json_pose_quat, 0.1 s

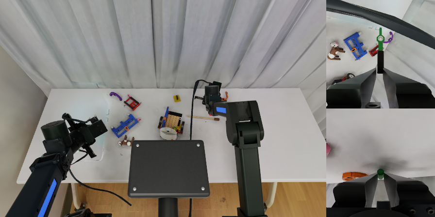R 601 -239 11, 68 -21 -70, 29 96 0, 12. L 325 290 211, 75 -9 -65, 62 44 65, 11. Camera 21 13 852, 52 1 -85, 2 -100 0
{"right": {"position": [0.601, -0.239, 0.011], "rotation": [0.381, 0.135, 0.913, -0.056], "gripper": 0.012}, "left": {"position": [0.325, 0.290, 0.211], "rotation": [0.375, 0.494, 0.763, 0.184], "gripper": 0.011}}

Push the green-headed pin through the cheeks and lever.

{"right": {"position": [0.599, -0.239, 0.031], "rotation": [0.378, 0.128, 0.916, -0.054], "gripper": 0.000}, "left": {"position": [0.325, 0.275, 0.209], "rotation": [0.375, 0.529, 0.749, 0.136], "gripper": 0.000}}
